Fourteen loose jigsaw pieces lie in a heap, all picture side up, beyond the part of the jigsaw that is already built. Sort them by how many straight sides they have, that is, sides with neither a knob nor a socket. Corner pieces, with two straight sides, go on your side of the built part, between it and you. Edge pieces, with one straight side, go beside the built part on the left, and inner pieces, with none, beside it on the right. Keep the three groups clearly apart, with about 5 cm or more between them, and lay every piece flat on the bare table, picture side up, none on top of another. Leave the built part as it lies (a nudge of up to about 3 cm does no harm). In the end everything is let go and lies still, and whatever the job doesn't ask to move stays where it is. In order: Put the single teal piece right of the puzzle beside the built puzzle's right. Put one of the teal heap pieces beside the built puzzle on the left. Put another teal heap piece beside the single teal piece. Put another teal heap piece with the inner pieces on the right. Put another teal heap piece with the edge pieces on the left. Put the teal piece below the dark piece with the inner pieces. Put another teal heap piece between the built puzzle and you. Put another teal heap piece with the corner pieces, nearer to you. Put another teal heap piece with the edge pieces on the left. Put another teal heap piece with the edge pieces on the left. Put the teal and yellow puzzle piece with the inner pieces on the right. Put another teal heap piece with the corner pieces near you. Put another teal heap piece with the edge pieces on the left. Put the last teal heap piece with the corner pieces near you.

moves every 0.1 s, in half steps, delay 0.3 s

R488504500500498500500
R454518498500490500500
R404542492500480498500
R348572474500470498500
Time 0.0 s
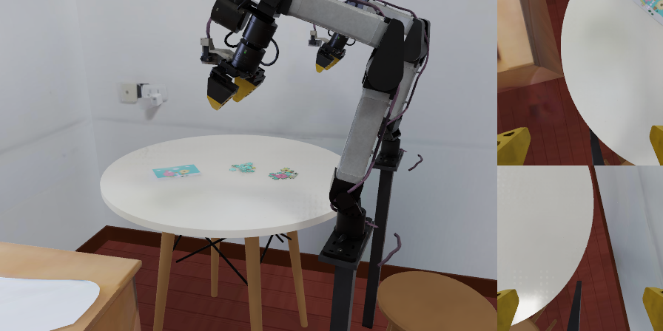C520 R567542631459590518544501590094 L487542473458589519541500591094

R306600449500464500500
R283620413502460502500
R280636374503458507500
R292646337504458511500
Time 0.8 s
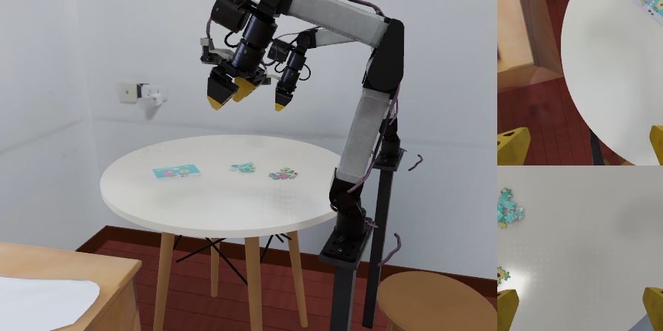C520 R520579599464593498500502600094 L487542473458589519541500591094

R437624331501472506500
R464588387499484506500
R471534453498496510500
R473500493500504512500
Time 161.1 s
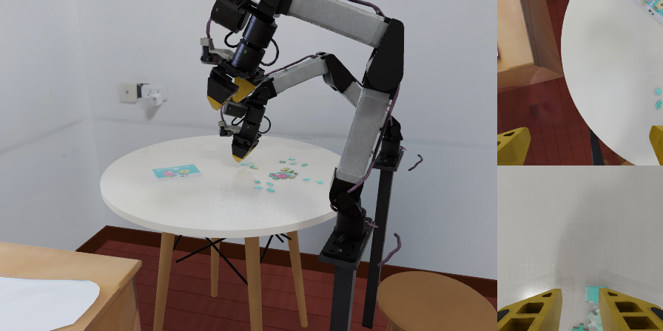C520 R492609573471595511538501593028 L487542472458589519541500591094

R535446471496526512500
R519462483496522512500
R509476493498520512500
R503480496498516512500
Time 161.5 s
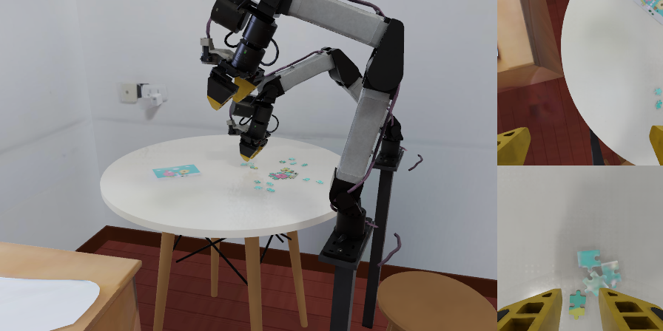C520 R500608570473595514548500588028 L487542472458589519541500591094

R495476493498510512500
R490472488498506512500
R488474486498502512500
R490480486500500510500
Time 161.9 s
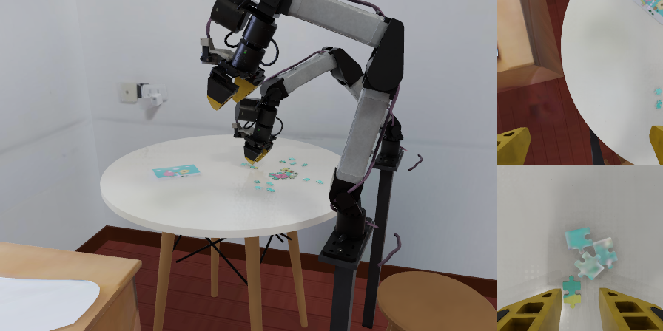C520 R504610570477596517556499583028 L487542472458589519541500591094

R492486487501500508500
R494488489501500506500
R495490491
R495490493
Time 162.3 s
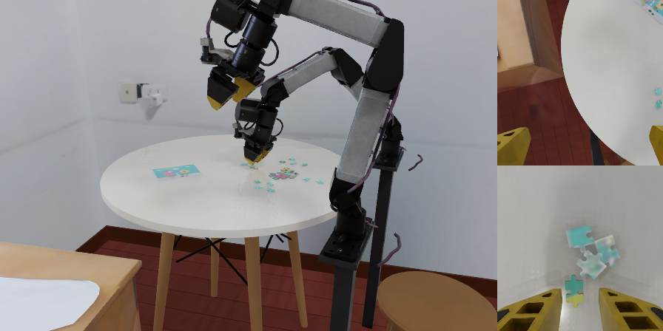C520 R504610569476596517558500582028 L487542472458589519541500591094

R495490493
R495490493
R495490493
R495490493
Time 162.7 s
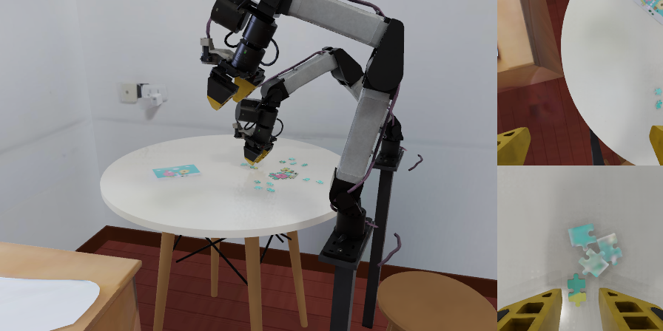C520 R504610568475595517558501581028 L487542472458589519541500591094

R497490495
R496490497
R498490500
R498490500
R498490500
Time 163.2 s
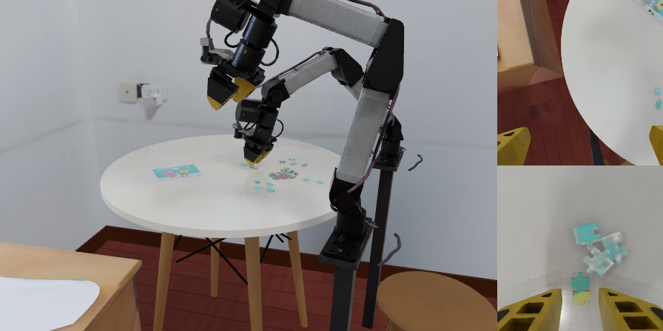C520 R503611568474595517558501582028 L487542472458589519541500591094

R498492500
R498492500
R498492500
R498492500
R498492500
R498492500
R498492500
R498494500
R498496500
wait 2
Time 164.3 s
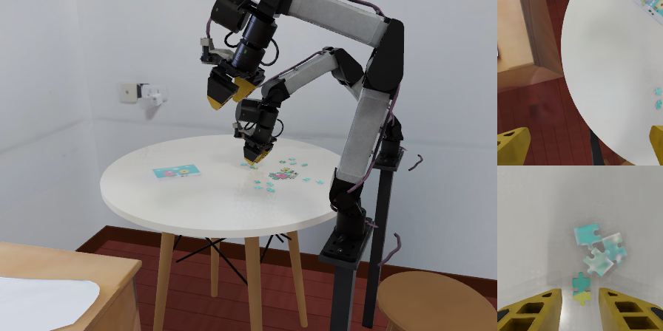C520 R503610568474595517558501582028 L487542472458589519541500591094

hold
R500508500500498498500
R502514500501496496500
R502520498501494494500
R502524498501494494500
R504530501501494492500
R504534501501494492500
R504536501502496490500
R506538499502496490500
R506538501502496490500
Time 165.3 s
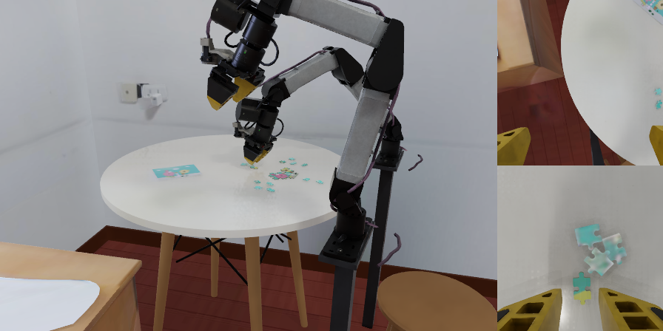C520 R503610568474595517557501582028 L487542472458589519541500591094

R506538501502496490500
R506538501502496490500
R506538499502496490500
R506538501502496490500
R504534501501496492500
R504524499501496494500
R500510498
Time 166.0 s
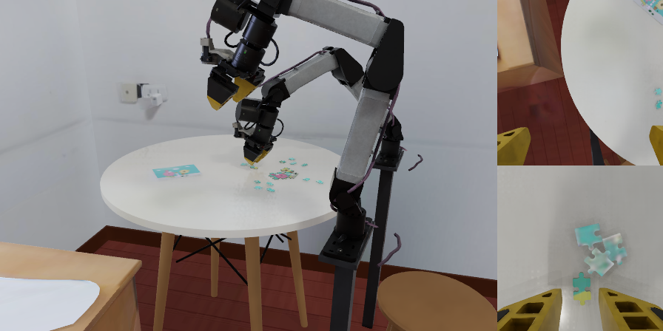C520 R504611568475595518557500582028 L487542472458589519541500591094

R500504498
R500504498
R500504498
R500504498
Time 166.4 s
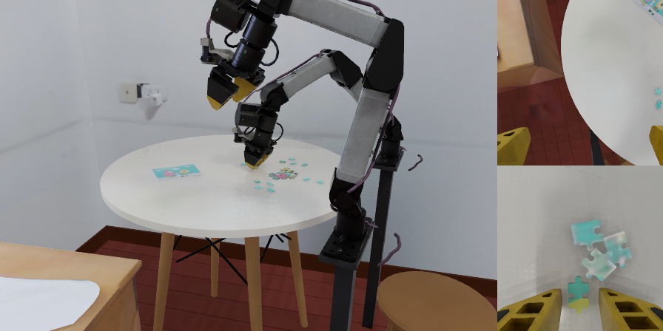C520 R504614568476595518555498583028 L487542472458589519541500591094

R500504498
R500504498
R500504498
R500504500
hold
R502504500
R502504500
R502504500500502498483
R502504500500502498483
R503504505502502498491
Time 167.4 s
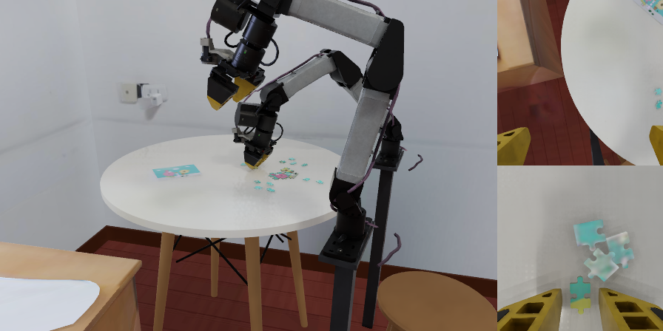C520 R504614567476596518555498583027 L487542472458589519541500591094

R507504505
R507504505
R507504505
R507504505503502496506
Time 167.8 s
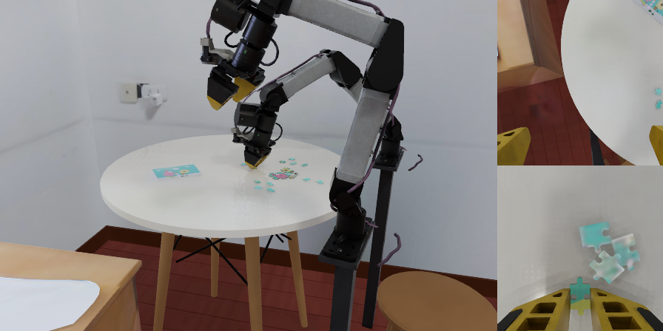C520 R503614567476596517555500583014 L487542472458589519541500591094

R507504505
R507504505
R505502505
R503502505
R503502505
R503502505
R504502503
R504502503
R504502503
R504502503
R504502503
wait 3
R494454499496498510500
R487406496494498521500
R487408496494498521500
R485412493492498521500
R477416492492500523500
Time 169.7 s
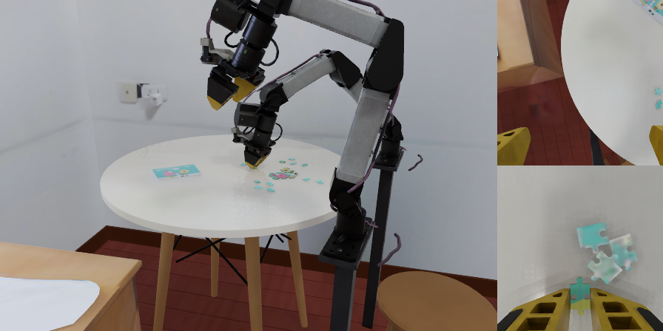C520 R503614567476595518556499583014 L487542472458589519541500591094

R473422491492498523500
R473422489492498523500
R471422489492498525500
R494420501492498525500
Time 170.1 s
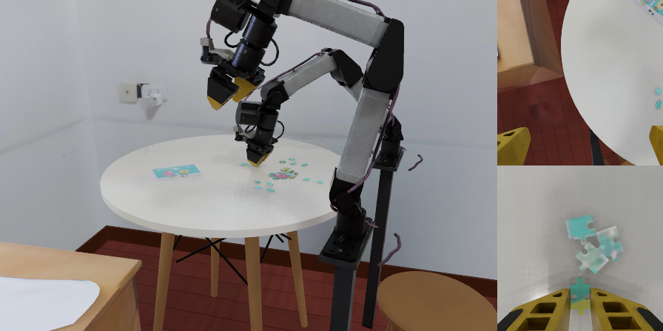C520 R506612568479596519556496583014 L487542472458589519541500591094

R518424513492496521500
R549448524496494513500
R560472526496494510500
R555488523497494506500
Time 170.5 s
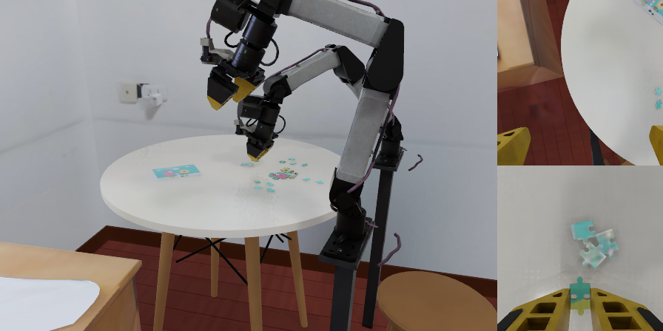C520 R507604569472594517556502583014 L487542472458589519541500591094

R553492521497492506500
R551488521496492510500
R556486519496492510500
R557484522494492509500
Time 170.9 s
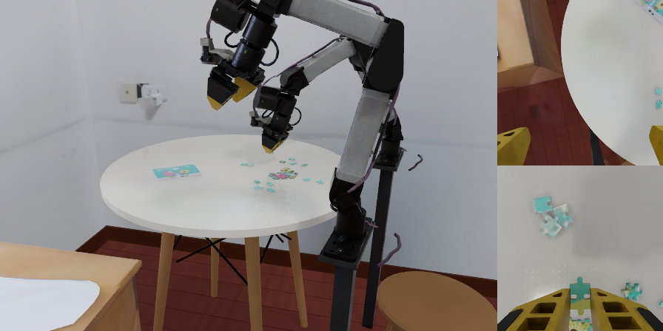C520 R518602574472594517555501584014 L487542472458589519541500591094

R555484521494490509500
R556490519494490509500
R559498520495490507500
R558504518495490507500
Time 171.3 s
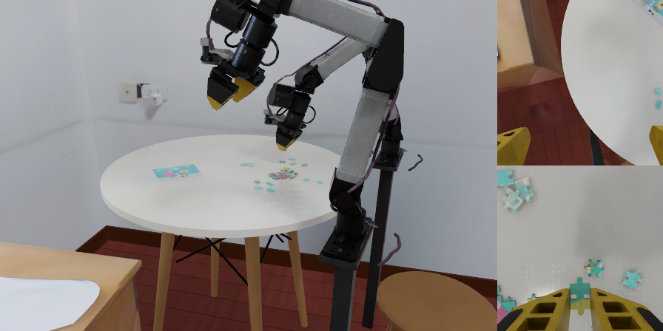C520 R530601579471594517553501585014 L487542472458589519541500591094

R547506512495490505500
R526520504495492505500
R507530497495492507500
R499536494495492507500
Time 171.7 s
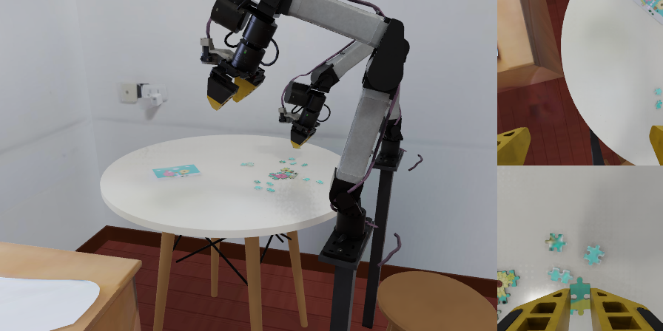C520 R542601584470594517551501586014 L487542472458589519541500591094

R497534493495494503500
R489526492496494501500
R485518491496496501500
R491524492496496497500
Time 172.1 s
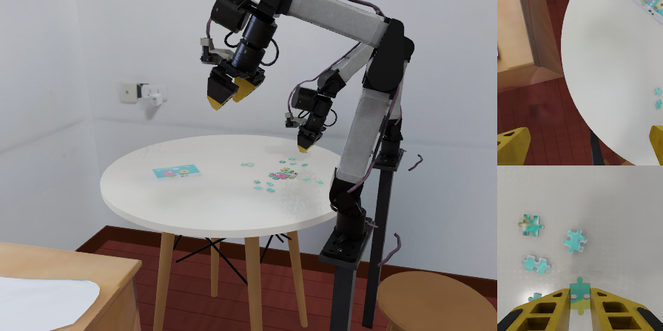C520 R547606586470594516550500587014 L487542472458589519541500591094

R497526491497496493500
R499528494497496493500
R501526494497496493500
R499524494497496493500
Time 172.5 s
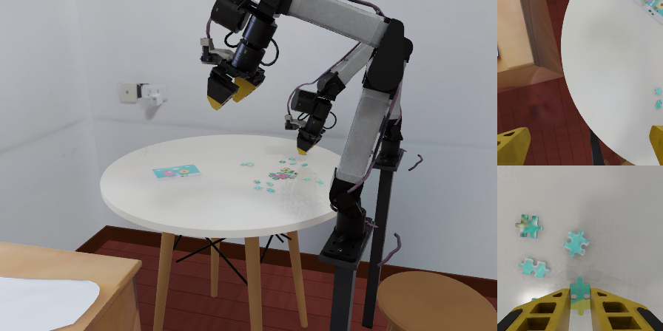C520 R546608586470594516549500587014 L487542472458589519541500591094

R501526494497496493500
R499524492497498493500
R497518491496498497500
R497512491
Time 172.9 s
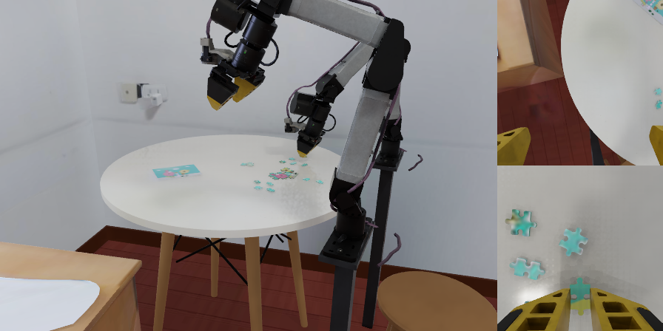C520 R547610586473595517549498587014 L487542472458589519541500591094

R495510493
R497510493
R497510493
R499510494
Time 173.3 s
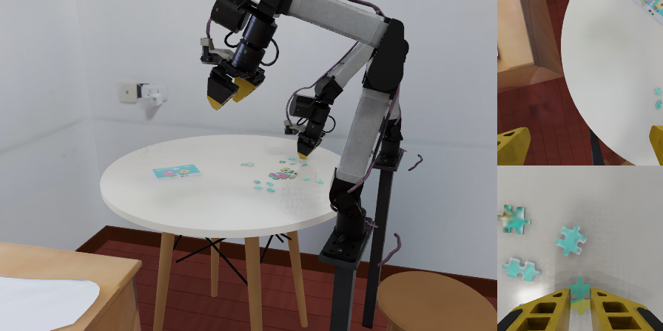C520 R547612586474595517549497587014 L487542472458589519541500591094

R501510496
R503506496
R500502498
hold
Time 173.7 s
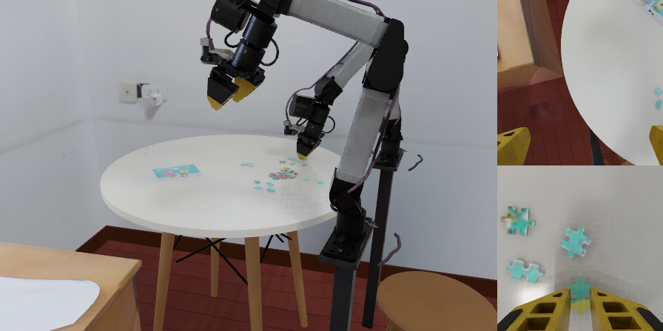C520 R547612585474595516549499587014 L487542472458589519541500591094

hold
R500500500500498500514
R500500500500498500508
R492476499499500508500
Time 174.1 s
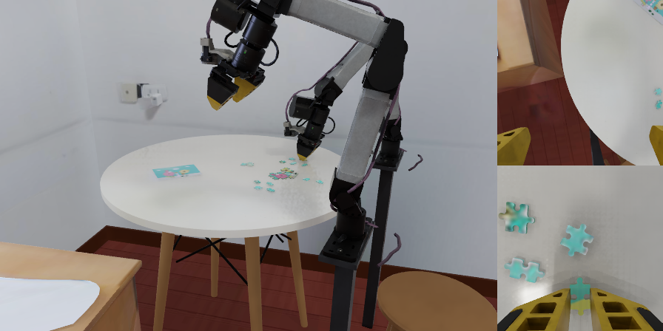C520 R547613585474595515548499588014 L487542472458589519541500591094

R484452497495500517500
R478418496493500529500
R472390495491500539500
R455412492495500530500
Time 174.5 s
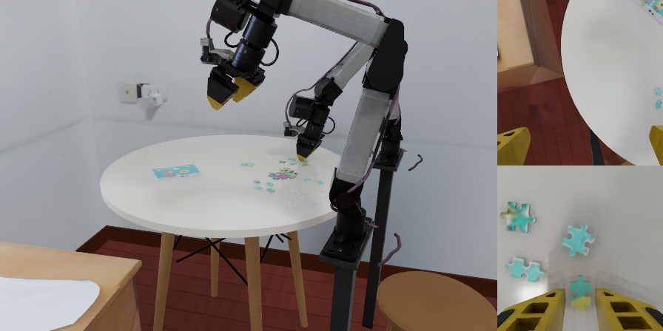C520 R547613585474595515548499588022 L487542472458589519541500591094

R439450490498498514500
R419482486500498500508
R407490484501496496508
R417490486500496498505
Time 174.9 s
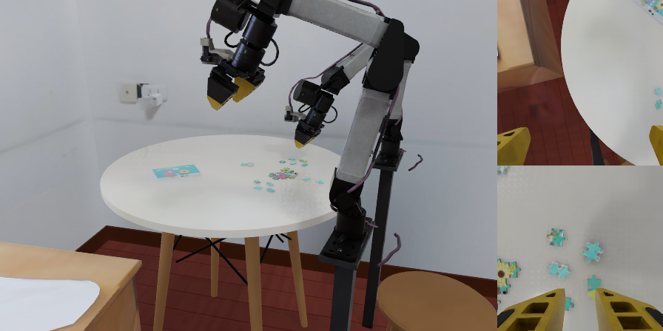C520 R541600583459590511547510588022 L487542472458589519541500591094

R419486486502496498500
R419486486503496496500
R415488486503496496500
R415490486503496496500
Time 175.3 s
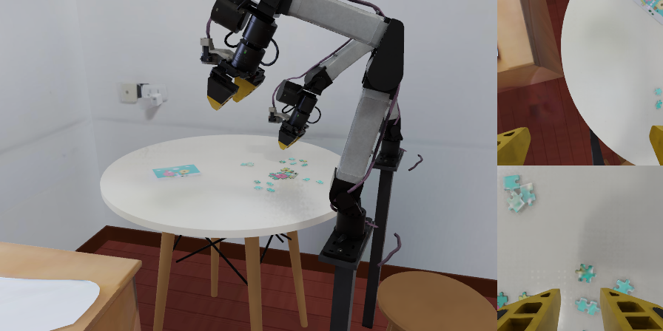C520 R528601581461591511545508589030 L487542472458589519541500591094

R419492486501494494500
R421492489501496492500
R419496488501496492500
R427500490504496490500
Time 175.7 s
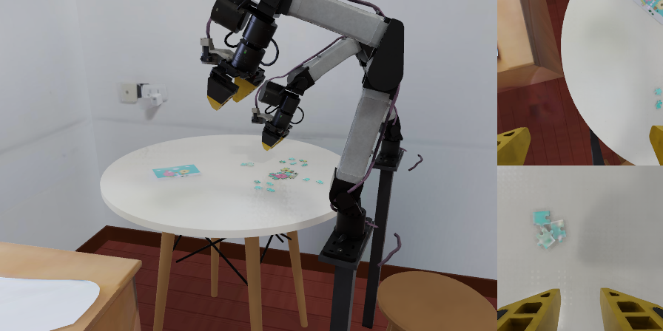C520 R512601578462592511543507590030 L487542472458589519541500591094

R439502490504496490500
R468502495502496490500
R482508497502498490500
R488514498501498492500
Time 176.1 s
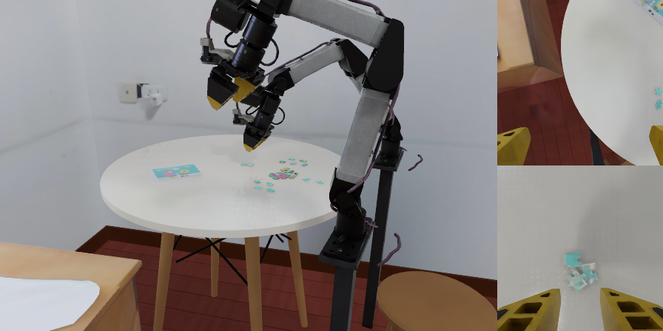C520 R498602575463592511541506591030 L487542472458589519541500591094

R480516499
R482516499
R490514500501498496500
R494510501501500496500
